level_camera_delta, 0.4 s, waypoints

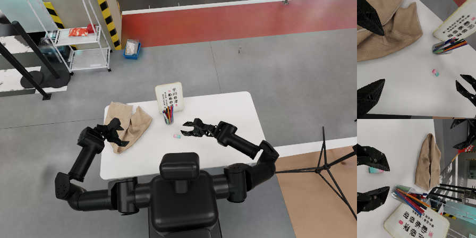R -2 1308 641, -77 53 36, 37 -10 92, 38. L -364 1269 566, 50 82 28, 47 0 -88, 95. Camera 1437, -2 88 48, 100 2 0

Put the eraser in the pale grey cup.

R530545470494484482501 L500500500
